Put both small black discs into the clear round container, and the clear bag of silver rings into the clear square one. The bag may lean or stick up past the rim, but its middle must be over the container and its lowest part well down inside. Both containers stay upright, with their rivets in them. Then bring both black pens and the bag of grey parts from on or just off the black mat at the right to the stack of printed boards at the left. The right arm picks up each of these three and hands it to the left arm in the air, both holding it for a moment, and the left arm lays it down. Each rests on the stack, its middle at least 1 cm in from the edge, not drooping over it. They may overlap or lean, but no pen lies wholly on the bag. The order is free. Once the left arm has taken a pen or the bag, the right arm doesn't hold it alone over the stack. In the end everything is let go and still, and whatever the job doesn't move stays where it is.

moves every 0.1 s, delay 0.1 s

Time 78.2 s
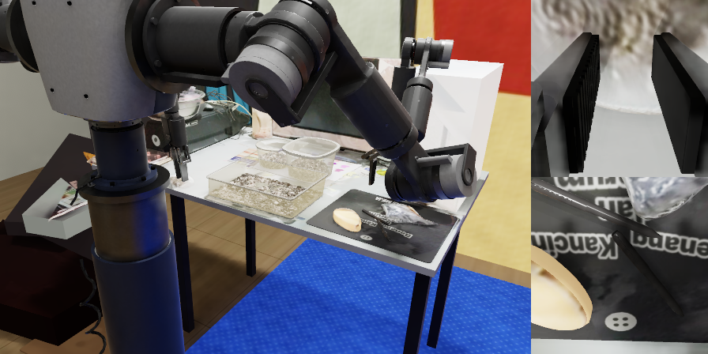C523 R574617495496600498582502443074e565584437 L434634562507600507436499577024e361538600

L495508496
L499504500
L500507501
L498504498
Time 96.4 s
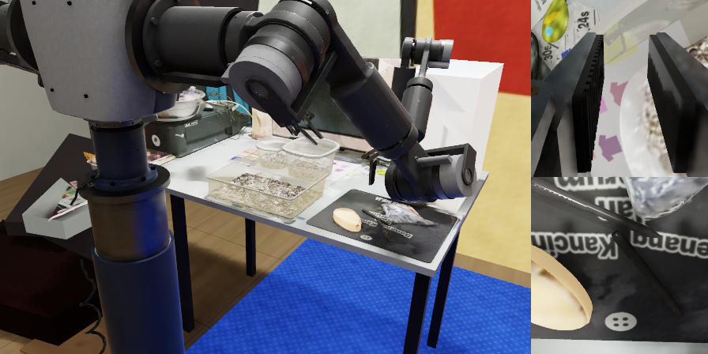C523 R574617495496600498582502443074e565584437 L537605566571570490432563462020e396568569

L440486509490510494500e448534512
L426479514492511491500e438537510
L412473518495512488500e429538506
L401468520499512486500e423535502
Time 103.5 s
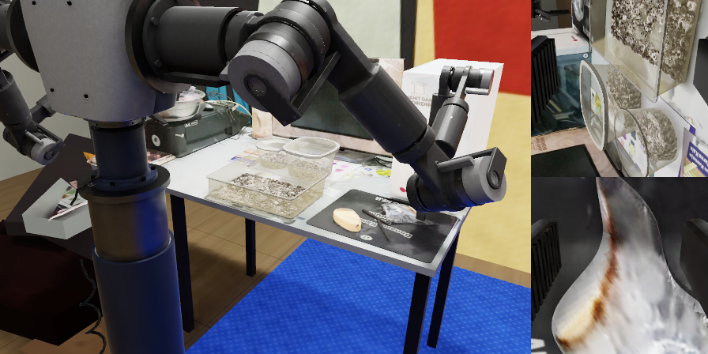C523 R599632490501600501432501426052e571583424 L426587571580542458463591520059e316597556

R499506499
R499505500
R500505500
R500503500e503498498
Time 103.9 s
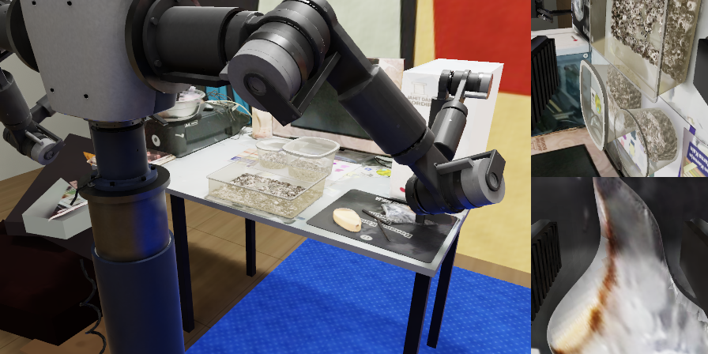C523 R599634490501600501432501426052e571584423 L426587571580542458463591520059e316597556

R499503499e503498497
R500503499
R501503500
R500503500
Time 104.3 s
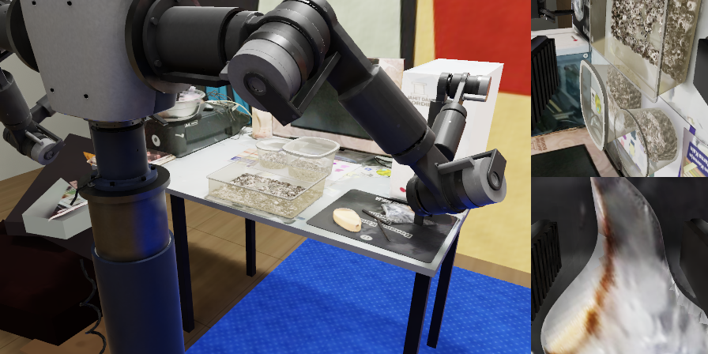C523 R599635491500600501433501426052e571584423 L426587571580542458463591520059e316597556

R500503500
R500503500
hold
R500502499
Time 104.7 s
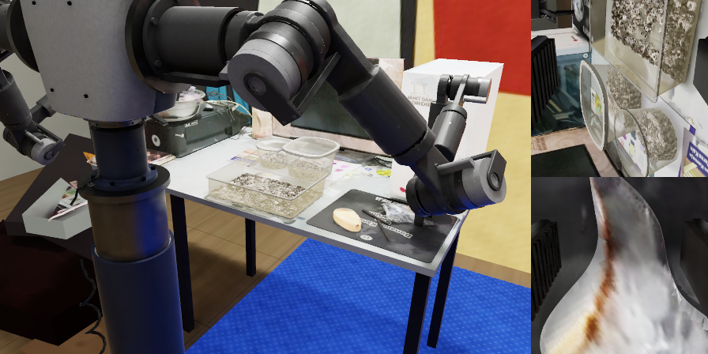C523 R599636491500600501433501426052e571584422 L426587571580542458463591520059e316597556

R499503499
R499503500
R500502500
R500502500
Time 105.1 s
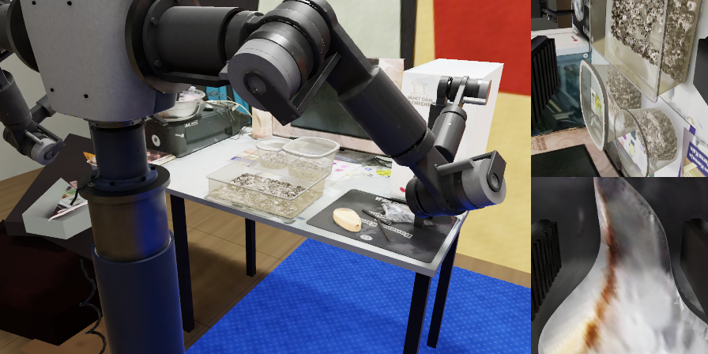C523 R599637490500600501433501426052e571584422 L426587571580542458463591520059e316597556

R500502500
R500503500
R500502500
hold
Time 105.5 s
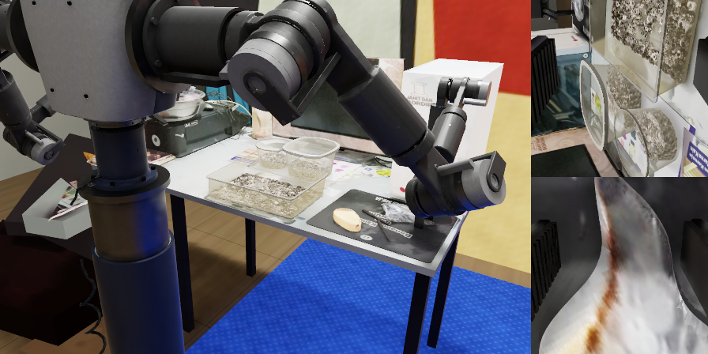C523 R599637490500600501433501426053e571584422 L426587571580542458463591520059e316597556

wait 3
R500498499499500500493
R500495499499500500493
R500496500500500500460
R500499501500500500460
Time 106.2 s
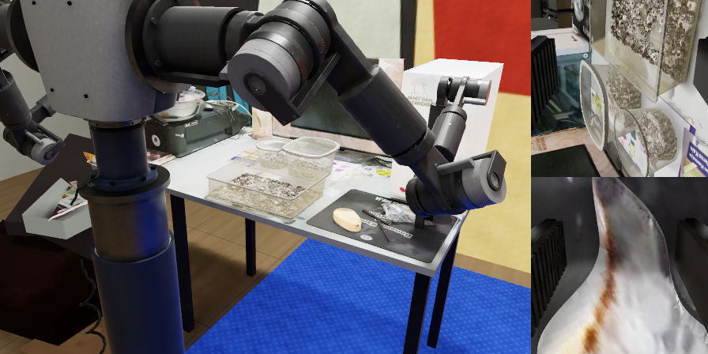C523 R599637490500600500432500426046e571584422 L426587571580542458463591520059e316597556

R500500500500500500460
R500500500500500500460
R500500500500500500460
R500494500
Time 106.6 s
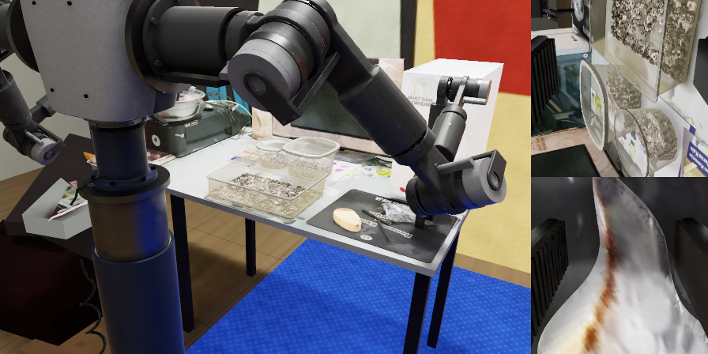C523 R599637490500600500432500426046e571584423 L426587571580542458463591520059e316597556

R500488500
R500485501
R500485501
R501485501
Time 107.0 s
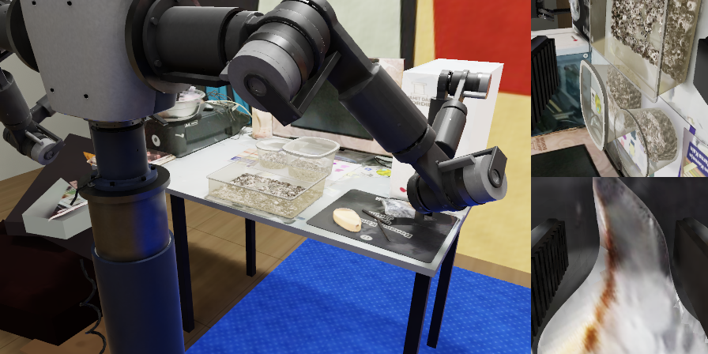C523 R598633490500600500433499426046e572583424 L426587571580542458463591520059e316597556

R501485501
R501485501
R501488500
R501494500
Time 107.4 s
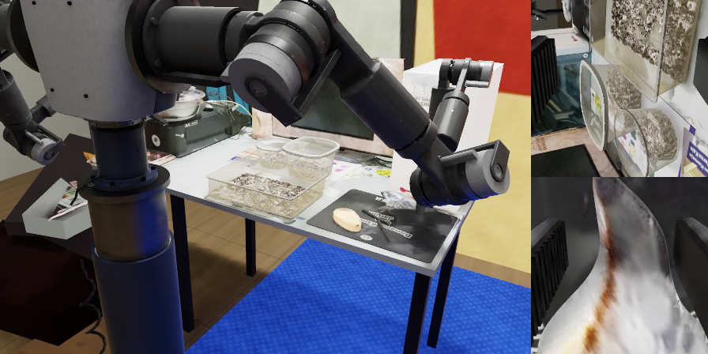C523 R598626490500600500433500426046e573581425 L426587571580542458463591520059e316597556

hold
hold
hold
R492500507501500501490e497501504
R470500525503500504490e490504516
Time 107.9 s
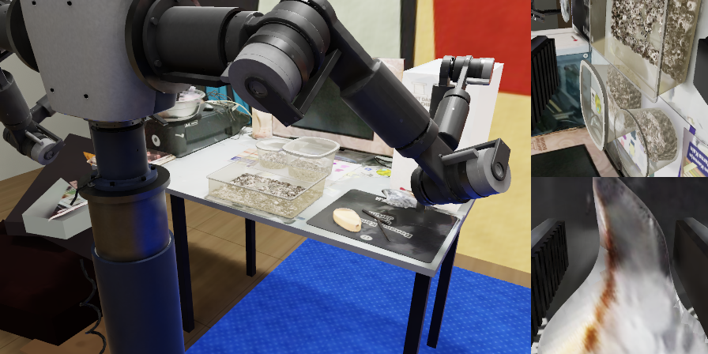C523 R598626491500600500432500427046e572581428 L426587571580542458463591520059e316597556

R441497547505499507490e481506532
R412490566506497509490e471506547
R390480575507495510490e462503558
R375469574508493510490e455498563
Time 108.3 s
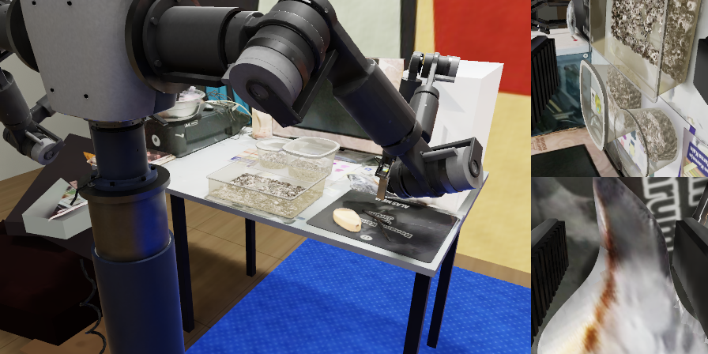C523 R566622514488599508433498426046e562582443 L426587571580542458463591520059e316597556

R367459566508492510490e450492563
R367451553507491509490e448486561
R376449537506491507490e450482554
R394453523505492505490e455481544
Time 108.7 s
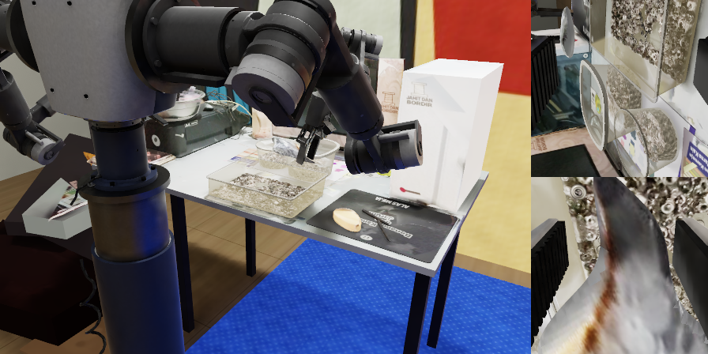C523 R514605537474595515440496420046e545578465 L426587571580542458463591520059e316597556

R419463512504493504490e464483532
R451477505502495502490e477489519
R480490502e490495508
R495497501
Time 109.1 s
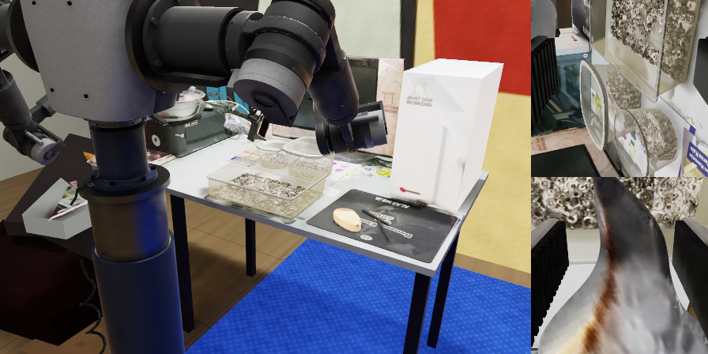C523 R490594540470594516446497416046e533574475 L426587571580542458463591520059e316597556

hold
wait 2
R478507512501499502490e485503503
R429521537504496505490e450507509
R389528547506493506490e423507511
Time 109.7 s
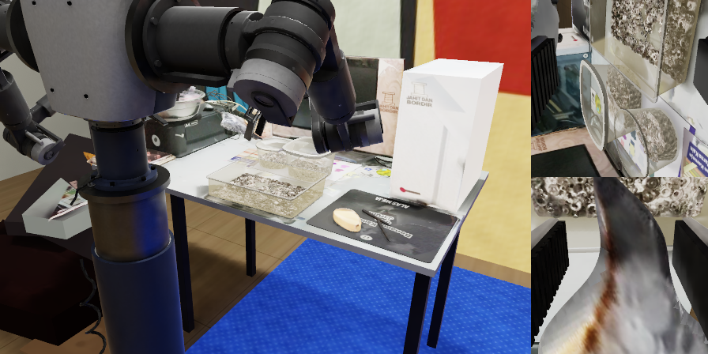C523 R480598549468593519447499415046e526574477 L426587571580542458463591520059e316597556

R399521531504493505490e432502508
R448508510501496503490e467500503
R486501501
hold
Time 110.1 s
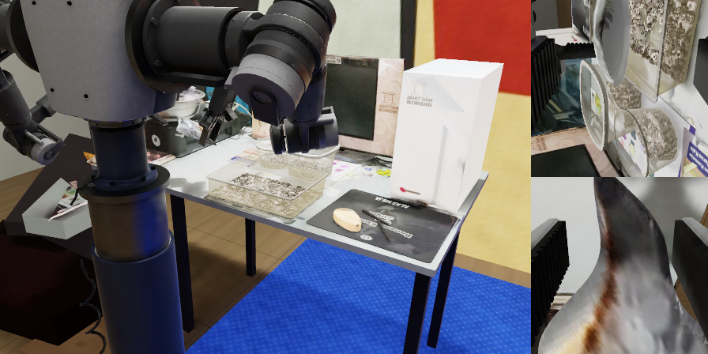C523 R454604557462590520452500412046e508575480 L426587571580542458463591520059e317598556

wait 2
L513506493e507504496
L538516481e520511490
L543516475e523512489
L523507483e513507493
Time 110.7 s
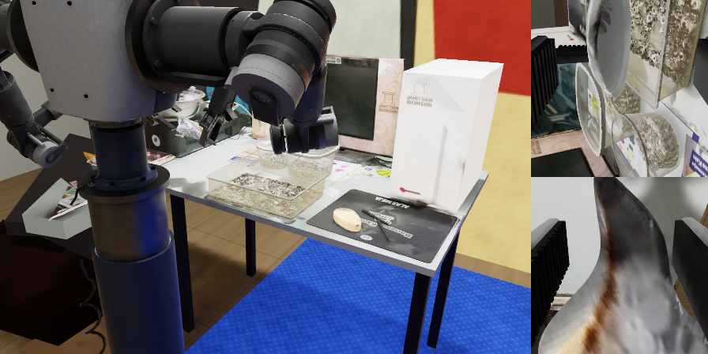C523 R454604557462590520452500412046e508575480 L437592565580543457462590520059e320600555

L505501494
hold
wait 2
L500500500500500500494
L500500500500500500494
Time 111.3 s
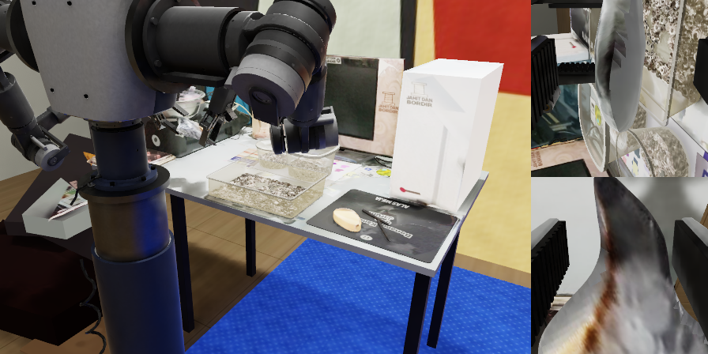C523 R454604557462590520452500412046e508575480 L438592564580542457462591520058e323601553

L500500500500500500488
L500500500500500500488
L500500500500500500488
L500500500500500500488
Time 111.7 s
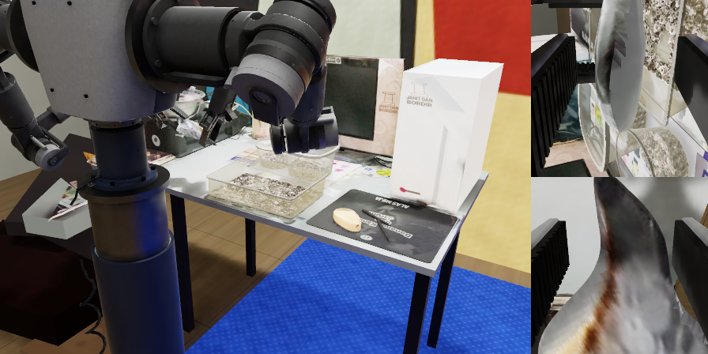C523 R454604557462590520452500412046e508575480 L438592564580542457462591520039e323601553

L500500500500500500488
L500500500500500500488
L500500500500500500488
L500500500500500500488
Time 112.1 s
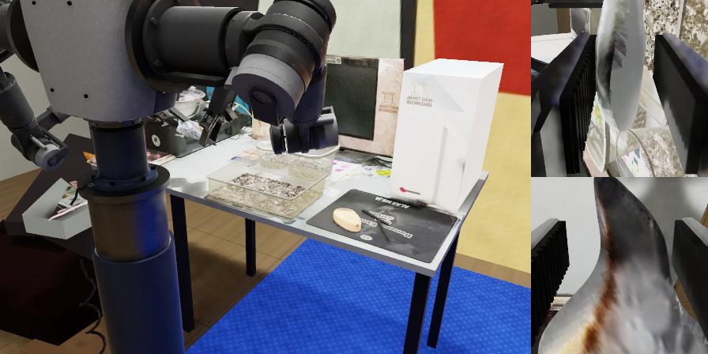C523 R455604557462590520452500412046e508575480 L438592564580542457463591520021e323601553

L500500500500500500489
L500500500500500500492
L500500500500500500493
L500500500500500500495
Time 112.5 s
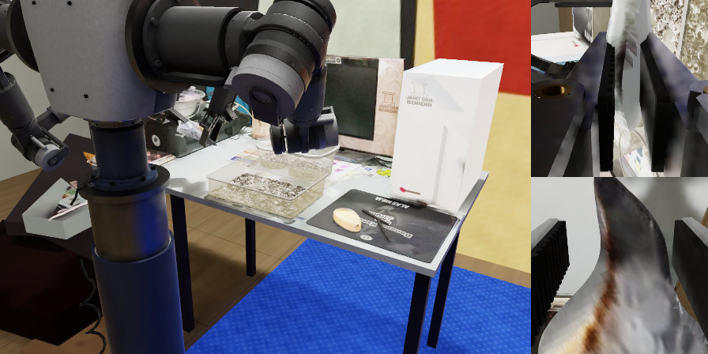C523 R455604557463590520452500412046e508575480 L439591564580542457463591520009e323601553

L500500500500500500495
L500500500500500500495
L500500500500500500504
hold
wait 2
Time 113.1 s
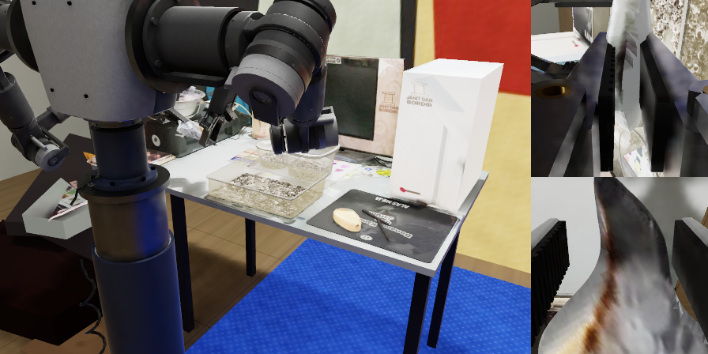C523 R455604557463590520452500412046e508575480 L439591564580542457463591520009e323601553

R501500499500500500514
R500500500500500500514
R500500500500500500513
R500500500500500500507
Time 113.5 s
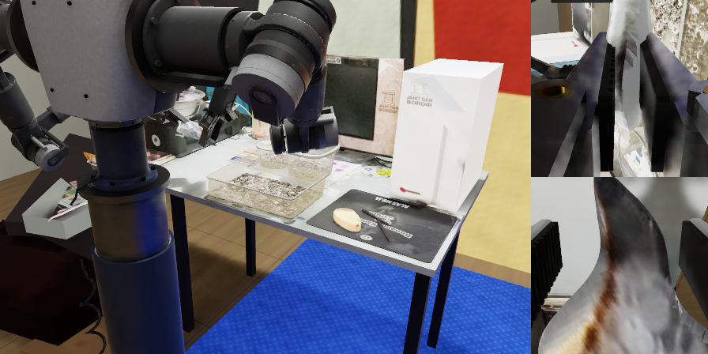C523 R455604557463590520452500412056e508575480 L438591564580542457463591520009e323601553

hold
hold
hold
R503495498500500500518
R506490497500500500518
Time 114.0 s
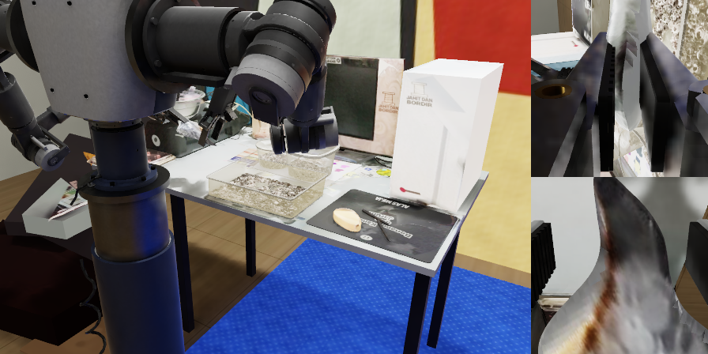C523 R455603556462590520453500412061e509575480 L438591564580542457463591520009e323601553

R507488497501500500514e519492504
R505491498501500500505e523491504
R510492499
R509489498
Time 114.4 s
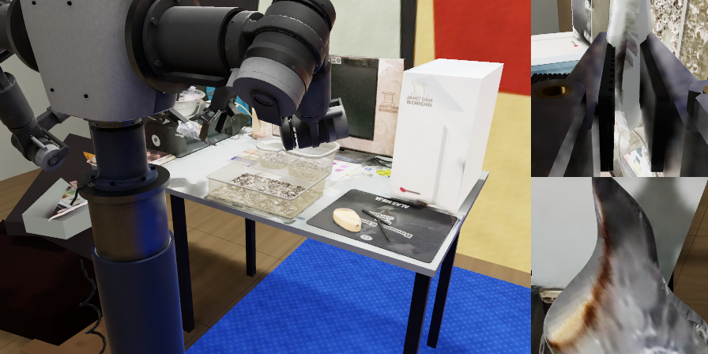C523 R457599555462590520453500412073e514573481 L438591564580542457463591520009e323601553

R508488497
R505491498e518489504
R502496500e516490503
R505500501
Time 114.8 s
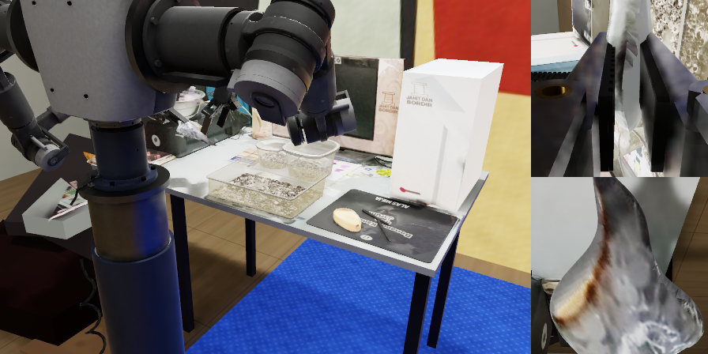C523 R459595554462590521453501412073e518570482 L438591564580542457463591520009e323601553

hold
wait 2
L495505508501499501500e496499500
L480519529501497503500e487495503
L459533554501495505500e476491505
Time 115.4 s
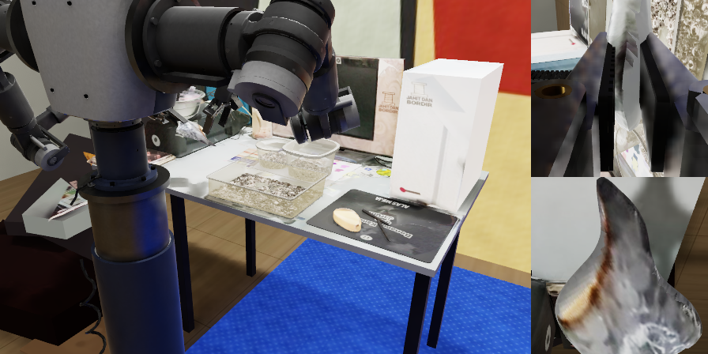C523 R459595554462590521452501412073e520569482 L435594569580544459461590521009e320599554

L437541572501493506500e467486508
L419541578500492506500e461481508
L407535574500491505500e459478508
L404525565500491503500e461477506
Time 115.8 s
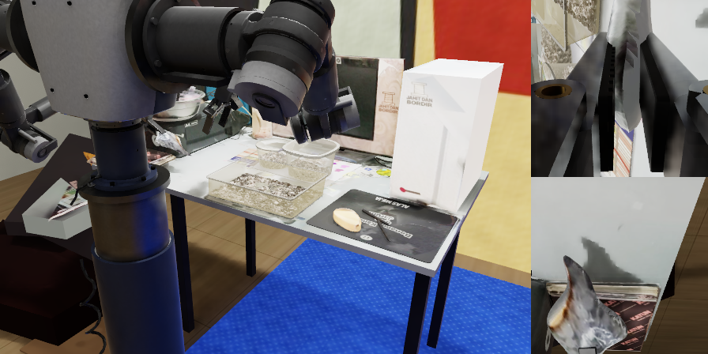C523 R459595554462590521452501412073e520569482 L405611599580551467453586519009e307593556

L411515551500492500500e466478504
L429507536501493499500e473482503
L457502521500495500500e484488501
L483500508e494495501
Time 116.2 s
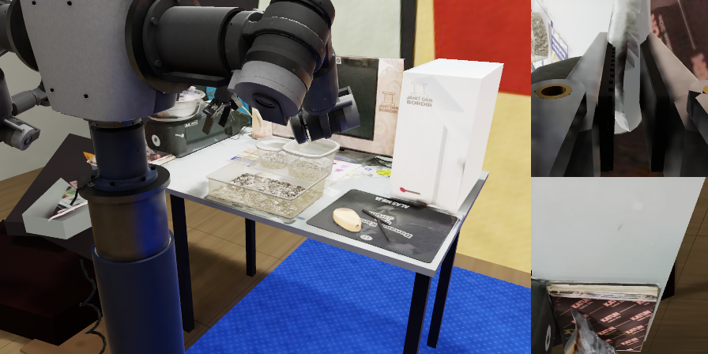C523 R459595554462590521452501412073e520569482 L375615615583551475452586515009e296587558

L496500502
hold
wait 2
L500506500500500500490
L500512500
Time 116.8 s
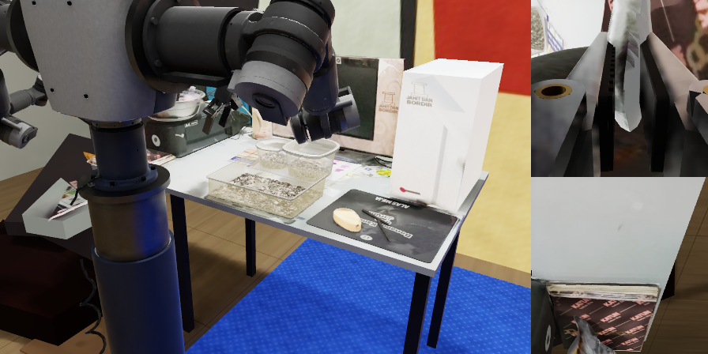C523 R459595554462590521452501412073e520569482 L375615615583550475452587515009e295586558

L500512500
L500507499500500500540
L500503499500500500540
L500502499500500500540
